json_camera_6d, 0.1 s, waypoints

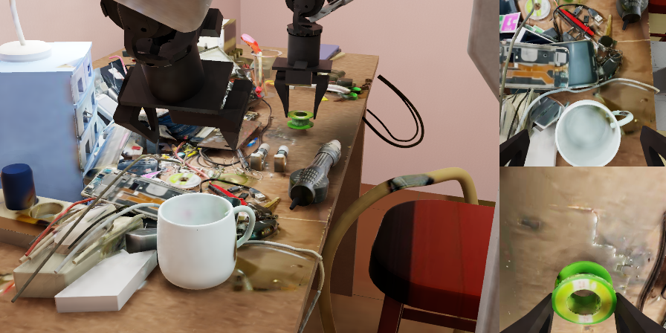R 93 -100 1234, -1 92 40, -99 -7 14, 47. L -62 -34 755, 12 58 81, 97 11 -22, 89. Camera 439, 0 -92 -40
{"right": {"position": [0.093, -0.100, 1.234], "rotation": [-0.157, 0.393, -0.906, -0.988, -0.072, 0.140], "gripper": 0.047}, "left": {"position": [-0.062, -0.034, 0.755], "rotation": [0.217, -0.810, 0.545, 0.969, 0.109, -0.223], "gripper": 0.089}}

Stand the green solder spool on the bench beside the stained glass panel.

{"right": {"position": [0.097, -0.093, 1.240], "rotation": [-0.155, 0.382, -0.911, -0.988, -0.066, 0.141], "gripper": 0.037}, "left": {"position": [-0.062, -0.035, 0.756], "rotation": [0.219, -0.809, 0.545, 0.967, 0.106, -0.231], "gripper": 0.089}}
